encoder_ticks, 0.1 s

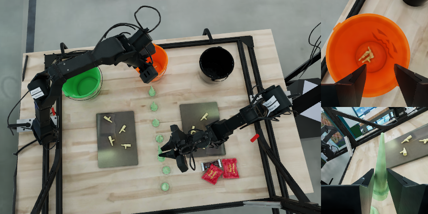R joints 20 111 37 58 10 33, -133 -5 101, -16 95 -27, 88 2 -47, 17. L joints 28 118 104 -50 1 1, 228 13 150, 19 -39 -90, -90 -44 0, 39. Camera -194 -6 1035, 25 -2 -97, -11 -99 -1
2281,3314,2473,2703,2157,2418,17,2367,3390,3228,1478,2056,2062,39

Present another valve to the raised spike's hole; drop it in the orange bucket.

2289,3318,2474,2712,2176,2110,0,2356,3344,3157,1525,2061,2071,40
